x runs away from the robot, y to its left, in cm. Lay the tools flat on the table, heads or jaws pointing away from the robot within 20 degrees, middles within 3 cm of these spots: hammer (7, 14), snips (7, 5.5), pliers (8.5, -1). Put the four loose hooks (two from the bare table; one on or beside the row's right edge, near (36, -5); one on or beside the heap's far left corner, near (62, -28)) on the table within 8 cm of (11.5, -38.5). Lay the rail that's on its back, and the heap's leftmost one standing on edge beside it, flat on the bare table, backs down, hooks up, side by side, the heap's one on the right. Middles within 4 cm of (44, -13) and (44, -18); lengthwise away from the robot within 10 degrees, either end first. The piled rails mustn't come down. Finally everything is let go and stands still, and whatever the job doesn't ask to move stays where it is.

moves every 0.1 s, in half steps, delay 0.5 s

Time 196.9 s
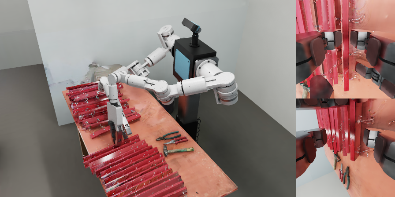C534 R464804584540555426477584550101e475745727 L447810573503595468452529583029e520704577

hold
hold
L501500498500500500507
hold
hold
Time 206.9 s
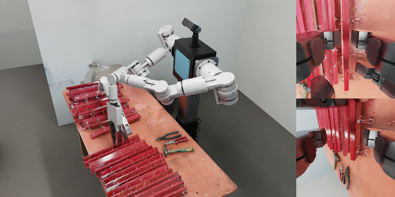C534 R464804584540555426477584550101e475745727 L447810572503595468452529583031e520704577

hold
hold
L500500500500500500508
hold
hold
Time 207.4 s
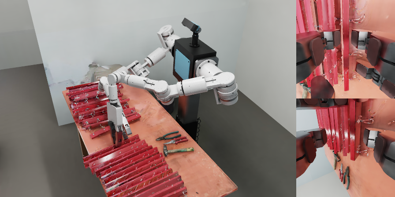C534 R464804584540555426477584550101e475745727 L447810572503595468452529583035e520704577

L500500500500500500508
hold
hold
L500500500500500500509
hold
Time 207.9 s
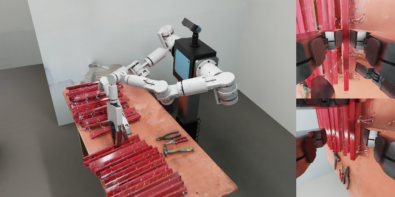C534 R464804584540555426477584550101e475745727 L447810572503595468452529583031e520704577

hold
L500500500500500500509
hold
hold
L500500500500500500509
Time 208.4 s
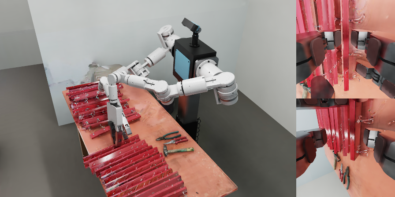C534 R464804584540555426477584550101e475745727 L447810572503595468452529583029e520704577

hold
hold
L500500500500500500509
hold
hold
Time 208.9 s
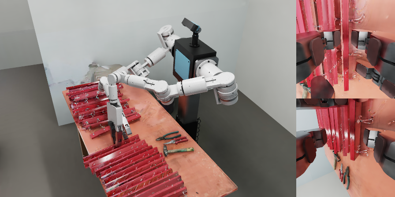C534 R464804584540555426477584550101e475745727 L447810572503595468452529583034e520704577

L500500500500500500509
hold
L500504500498500499500
L501506498496500499508
L500504500
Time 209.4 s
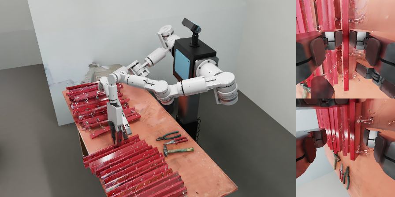C534 R464804584540555426477584550101e475745727 L447810572503595468452529583030e520704577

L500504500
L498504499498498499507
L498504499
L497504501
L499504504501500498506
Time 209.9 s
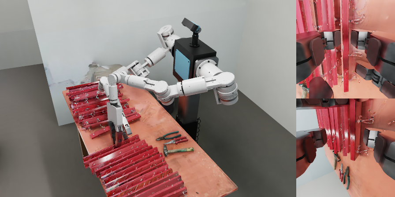C534 R464804584540555426477584550101e475745727 L446811572502595468452529583029e520705577

L499504504
L497502503
L496502505499500497506
L497502503
L499504502
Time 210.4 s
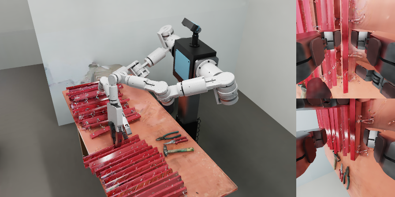C534 R464804584540555426477584550101e475745727 L447811572502594467451530582033e520706577

L500506500
L498504499
L498504499
L500506500
L500506500
